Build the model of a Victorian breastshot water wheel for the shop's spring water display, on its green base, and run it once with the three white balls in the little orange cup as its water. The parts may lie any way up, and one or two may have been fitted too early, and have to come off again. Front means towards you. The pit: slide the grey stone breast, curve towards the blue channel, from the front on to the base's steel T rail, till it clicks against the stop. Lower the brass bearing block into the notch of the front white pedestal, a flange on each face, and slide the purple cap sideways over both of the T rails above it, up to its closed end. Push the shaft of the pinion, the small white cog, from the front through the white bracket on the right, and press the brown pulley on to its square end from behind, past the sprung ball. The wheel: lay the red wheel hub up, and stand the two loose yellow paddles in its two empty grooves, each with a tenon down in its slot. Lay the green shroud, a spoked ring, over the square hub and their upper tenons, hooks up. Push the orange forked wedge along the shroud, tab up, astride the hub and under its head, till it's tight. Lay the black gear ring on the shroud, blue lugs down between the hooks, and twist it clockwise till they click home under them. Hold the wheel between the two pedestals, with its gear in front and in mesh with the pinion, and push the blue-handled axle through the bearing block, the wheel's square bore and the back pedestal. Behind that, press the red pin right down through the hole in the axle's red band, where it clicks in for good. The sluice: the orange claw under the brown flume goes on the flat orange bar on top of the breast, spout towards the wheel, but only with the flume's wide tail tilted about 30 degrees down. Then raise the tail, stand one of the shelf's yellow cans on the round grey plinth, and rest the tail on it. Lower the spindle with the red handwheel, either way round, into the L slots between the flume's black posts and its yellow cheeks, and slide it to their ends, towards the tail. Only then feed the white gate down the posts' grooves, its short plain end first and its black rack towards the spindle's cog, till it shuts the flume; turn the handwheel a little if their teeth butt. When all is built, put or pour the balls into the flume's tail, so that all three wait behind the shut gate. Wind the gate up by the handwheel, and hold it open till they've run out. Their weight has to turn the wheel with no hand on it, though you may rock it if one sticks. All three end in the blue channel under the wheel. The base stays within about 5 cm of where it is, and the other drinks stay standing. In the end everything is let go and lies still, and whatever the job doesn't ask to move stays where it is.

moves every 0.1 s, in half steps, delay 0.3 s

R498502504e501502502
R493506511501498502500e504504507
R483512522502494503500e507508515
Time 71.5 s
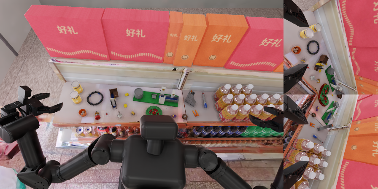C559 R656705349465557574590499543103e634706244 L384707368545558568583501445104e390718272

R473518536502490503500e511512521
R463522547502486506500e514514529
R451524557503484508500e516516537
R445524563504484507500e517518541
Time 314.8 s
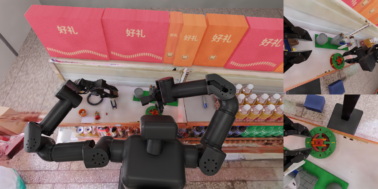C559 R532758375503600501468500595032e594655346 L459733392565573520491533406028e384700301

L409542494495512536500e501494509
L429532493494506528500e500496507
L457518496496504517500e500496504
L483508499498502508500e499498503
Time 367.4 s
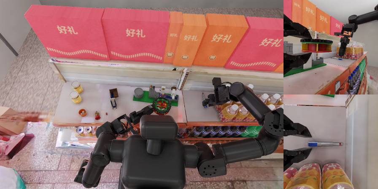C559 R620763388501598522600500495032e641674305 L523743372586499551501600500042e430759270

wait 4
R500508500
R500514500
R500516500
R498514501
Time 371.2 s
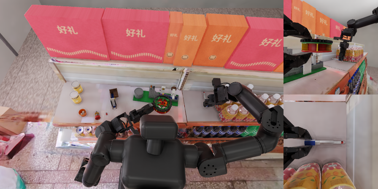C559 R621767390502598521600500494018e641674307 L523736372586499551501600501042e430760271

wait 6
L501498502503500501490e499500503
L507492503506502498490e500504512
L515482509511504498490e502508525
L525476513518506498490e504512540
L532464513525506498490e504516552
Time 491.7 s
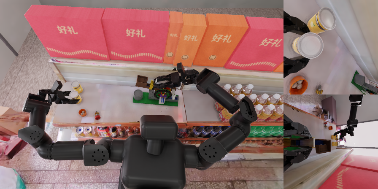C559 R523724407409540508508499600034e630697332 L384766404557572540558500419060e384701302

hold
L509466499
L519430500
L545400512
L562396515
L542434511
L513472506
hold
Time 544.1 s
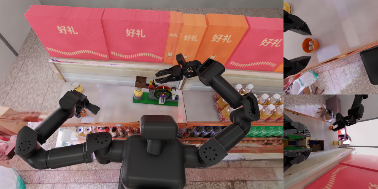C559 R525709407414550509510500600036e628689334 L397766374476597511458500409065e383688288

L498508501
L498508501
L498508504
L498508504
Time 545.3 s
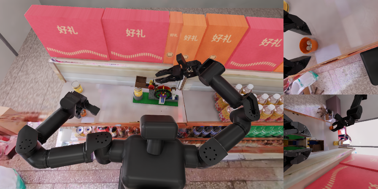C559 R525709407414550509510500600036e628689334 L396770375476597511458500409062e383688289

L501502502500500500489
L500502500500500500489
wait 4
L500478500
L500456500
L500464504
L500486504
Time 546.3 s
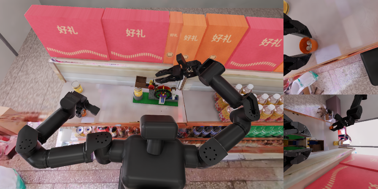C559 R525709407414550509510500600036e628689334 L396769375476597510458499409050e383688289

hold
hold
hold
hold
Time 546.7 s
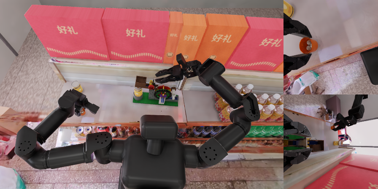C559 R525709407414550509510500600036e628689334 L396765375476596511458500409050e383688288

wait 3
L508500505501500497490e499502503
L527500516502500492490e499512513
L553500535504498483490e498522530
L580494551504496476490e498528549
L600484565505498473490e499530567
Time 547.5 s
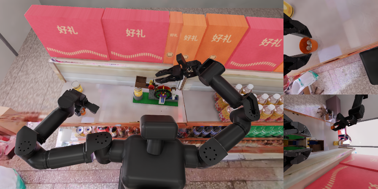C559 R525709407414550509510500600036e628689334 L397764376478597511459501409050e383688289

L618470575503500472490e505524582
L630454574502502473490e512512594
L632440570499504477490e519496601
L630428560498504482490e527476603
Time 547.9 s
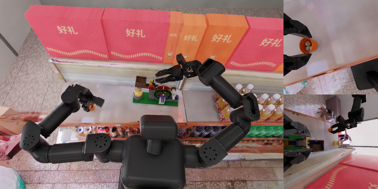C559 R525709407414550509510500600036e628689334 L414763385495599511463509408050e383693299

L621412554497504488490e535452601
L604396545500502496490e543428591
L586394535499500503490e548414576
L566398522499498510490e552404560
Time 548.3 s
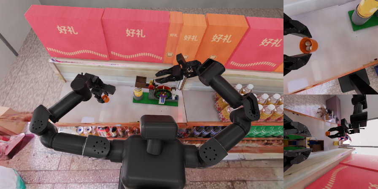C559 R525709407414550509510500600036e628689334 L440753396511599507464511407050e388691318

L547402515501492513490e552400541
L532408506501490513490e550402523
L518416503501488513490e546412509
L508430502504488514490e540426500
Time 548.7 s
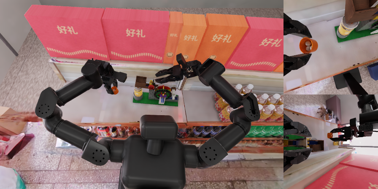C559 R525709407414550509510500600036e628689334 L457734401510599504466507406050e396675332

L503448501503490512490e530444495
L500468500502494506490e520466494
L501486502e508484497
L499496503
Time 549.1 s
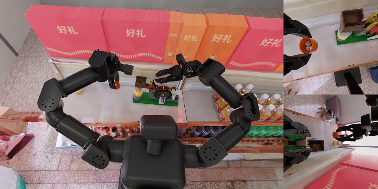C559 R525709407414550509510500600036e628689334 L460719400501600504474504404050e404660334

hold
hold
hold
L508496509501498502490e510494508
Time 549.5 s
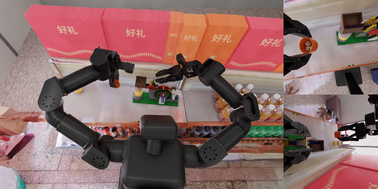C559 R525709407414550509510500600036e628689334 L460716400499600504476504403050e407656334

L537486529502494499490e534488528
L578478548504490495490e563484555
L619480557502488492490e592486574
L654490549496490486490e613498585
L677502533491492482490e621512582
L674514513488494481490e616524571
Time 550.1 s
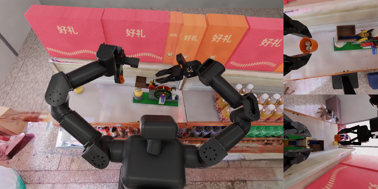C559 R525709407414550509510500600036e628689334 L470712408502600507482507402050e416654340

L646522495486496485490e598528554
L595520490488498489490e562522532
L542512492494500494490e526512515
L509504499
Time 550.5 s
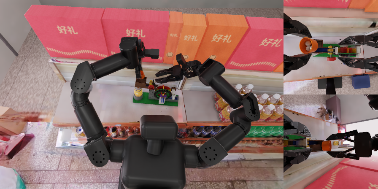C559 R525709407414550509510500600036e628689334 L503711414514599502490504401050e436655354

hold
hold
hold
hold
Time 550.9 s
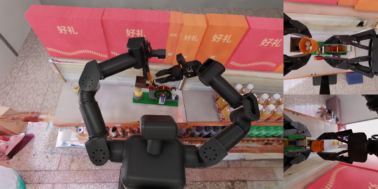C559 R525709407414550509510500600036e628689334 L512713412518598498491500400050e443658358

hold
hold
hold
hold
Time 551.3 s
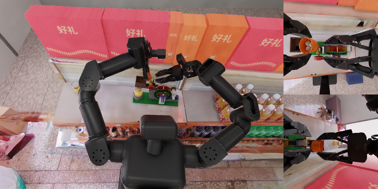C559 R525709407414550509510500600036e628689334 L512713412517598498491500400050e443658358

hold
L500502500499500484490
L498502501497500469490
L493504500493500462490
L494506499495500463490
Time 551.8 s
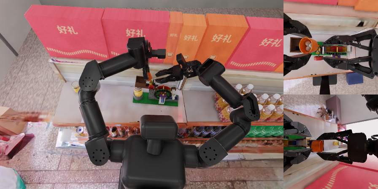C559 R525709407414550509510500600036e628689334 L512713413519598499490501400050e441659358

L495506496495500463490
L493506497493500462490
L493506500493500462490
L493506497493500462490
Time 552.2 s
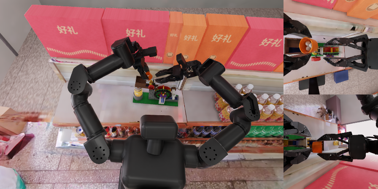C559 R525709407414550509510500600036e628689334 L512713413543590497490502401050e428668357

L493508497493498462490
L492510498493498462490
L491510496494500464490
L489510498494500464490
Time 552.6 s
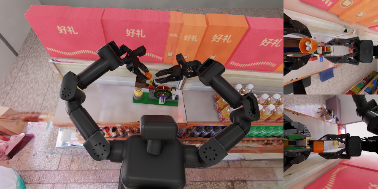C559 R525709407414550509510500600036e628689334 L512713413566575494490501401050e417679355

L492508498494498468490
L493510500495498477490
L495506496495500482490
L496504498494500480490
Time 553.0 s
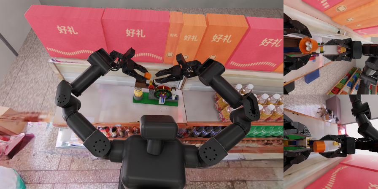C559 R525709407414550509510500600036e628689334 L511714413583555492490501401050e409690350

L494502502496498479490
L494504502497498481490
L493504500495500482490
L493504500495500482490
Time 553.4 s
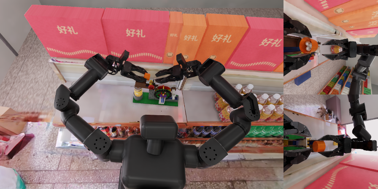C559 R525709407414550509510500600036e628689334 L510714413590542491490501401050e406696347

L493502500497498481490
L494500499496498479490
L494502502494500480490
L494502502495500482490
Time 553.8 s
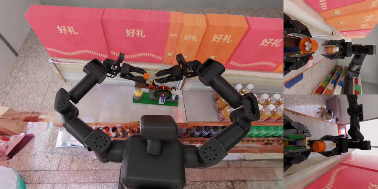C559 R525709407414550509510500600036e628689334 L510715413595530491490501401050e404700345

L496500500495500482490
L496500498497500481490
L496500500497500481490
L496500500494500480490
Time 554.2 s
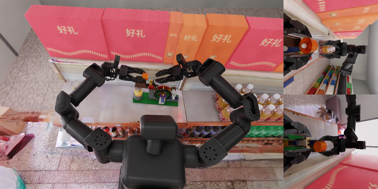C559 R525709407414550509510500600036e628689334 L509714413598517490490501401050e404705344

L498500501495500489490
hold
hold
hold
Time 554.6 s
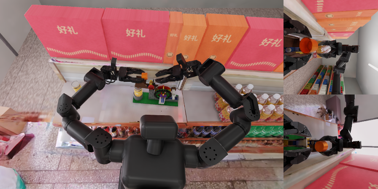C559 R525709407414550509510500600036e628689334 L508714413599504490490501401050e404709343

hold
hold
hold
hold
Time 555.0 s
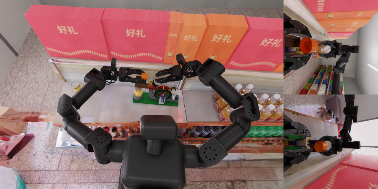C559 R525709407414550509510500600036e628689334 L508715413599504490490500401050e404709343

hold
L495492496501500502490e495496496
L479476489506504510490e487482491
L455454481512506523490e479466485
L433434481515504531490e472452478
L417418477517502534490e469448473
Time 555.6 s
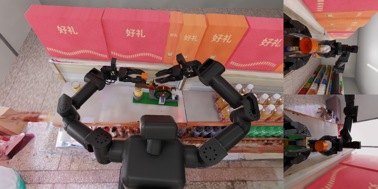C559 R525709407414550509510500600036e628689334 L507713412599505489489500401050e403708343

L408416478517496534490e470448467
L411416478515492528490e470454464
L424432481512490523490e478464469
L452456488507492515490e486478478
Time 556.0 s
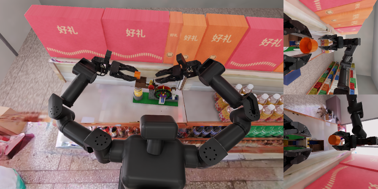C559 R525709407414550509510500600036e628689334 L493702407595528486484504401050e399700339

L480480494504496507490e494490490
L494498502
L497502502
L497504502
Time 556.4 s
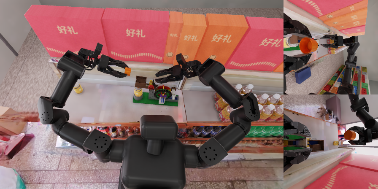C559 R525709407414550509510500600036e628689334 L481690403591541492488508401050e395694334

L497504502
L497504502
L497504502
L497504502
L497502502
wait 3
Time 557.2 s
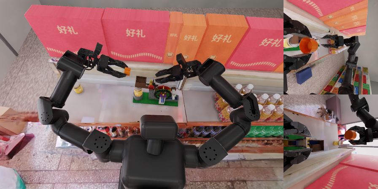C559 R525709407414550509510500600036e628689334 L481690403591542493489508401050e394694333

L493510504501496502490e497502495
L475536513502490506490e489508483
L452574521501484513490e480512465
L425610524499476522490e472514449
L399638519501470532490e468512430
L377658507502470541490e467502417
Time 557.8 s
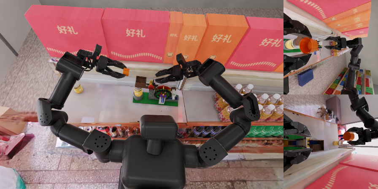C559 R525709407414550509510500600036e628689334 L477695405589545498493510401050e393694330

L359668490500472549490e468486409
L345666468500476557490e475466407
L338650446500484564490e483446409
L341626432501494568490e494424419
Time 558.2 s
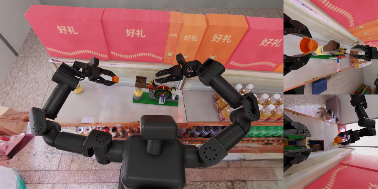C559 R525709407414550509510500600036e628689334 L455723409573566517510514402050e387695317

L340624412495504579490e505400433
L360606399489514576490e517390456
L389574407488526567490e528392480
L413552415484532560490e536398501
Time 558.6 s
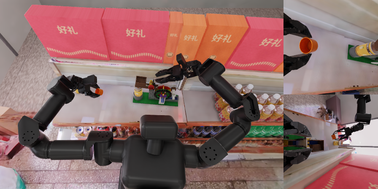C559 R525709407414550509510500600036e628689334 L423749401534590527511524404050e384684301

L436540425484534553490e540408518
L457532435483536544490e540420527
L472524444483532532490e538438530
L484518460486524523490e529456527
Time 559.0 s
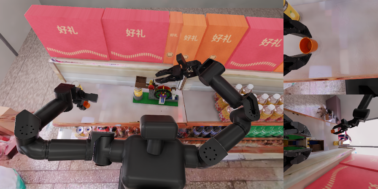C559 R525709407414550509510500600036e628689334 L401762385493598519481517403050e389664296

L491512475490514514490e519474519
L498506489496506505490e508490509
hold
hold
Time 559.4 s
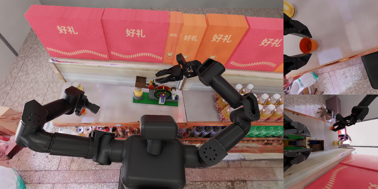C559 R525709407414550509510500600036e628689334 L396766376475596513460502408050e396652300

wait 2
L500502500
L500506500
L500508500
L502510499
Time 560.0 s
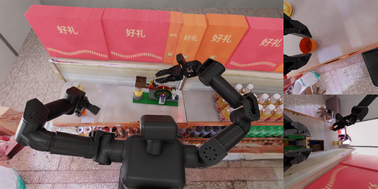C559 R525709407414550509510500600036e628689334 L396766375474596512458501409050e397651301

L502506499
L502506499
L502508499
L502510499
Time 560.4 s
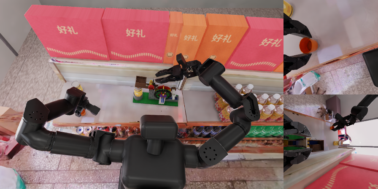C559 R525709407414550509510500600036e628689334 L396767375474596513458501409050e396651302

L502510499
L502506499
L502506499
L502508499
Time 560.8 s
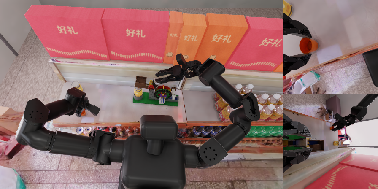C559 R525709407414550509510500600036e628689334 L396768375474596513458501409050e396652302

L502510499
L502510499
L502508499
L500500500
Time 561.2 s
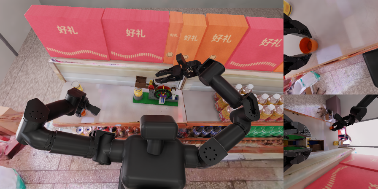C559 R525709407414550509510500600036e628689334 L396769375474596513458501409050e396652303

hold
hold
hold
hold
